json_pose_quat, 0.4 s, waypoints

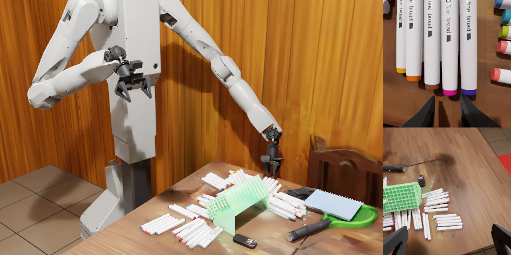R 439 -212 522, 78 1 -63, 0 -100 -2, 89. L 566 446 30, 26 -27 -93, -92 -38 -14, 27. Base. Head 8 66. Camera 1685 -935 920, -74 58 -34, 62 79 0
{"right": {"position": [0.439, -0.212, 0.522], "rotation": [0.008, -0.902, 0.005, -0.431], "gripper": 0.089}, "left": {"position": [0.566, 0.446, 0.030], "rotation": [0.041, 0.808, -0.557, 0.187], "gripper": 0.027}, "base": [0.000, 0.000, 0.000], "head": [0.143, 1.157]}

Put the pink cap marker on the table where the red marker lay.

{"right": {"rotation": [0.007, -0.902, 0.006, -0.431]}, "left": {"position": [0.573, 0.428, 0.031], "gripper": 0.029}, "head": [0.143, 1.159]}
